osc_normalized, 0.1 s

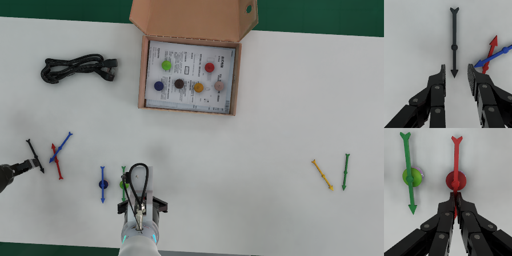R 352 164 26, 3 12 -99, 0 -99 -12, 3. L 428 449 48, 0 0 -100, 42 -91 0, 26. Camera 589 40 835, -7 0 -100, 2 -100 0

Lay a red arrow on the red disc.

[0.000, 0.000, 0.000, 0.000, 0.000, 0.000, 0.63, 0.000, 0.000, 0.000, 0.000, 0.000, 0.000, 0.49]
